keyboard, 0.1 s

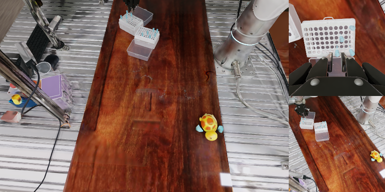R -74 592 832, 0 100 0, -77 0 64, 16. Camera 691, 0 89 45, 100 0 0

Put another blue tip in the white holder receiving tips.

> s1
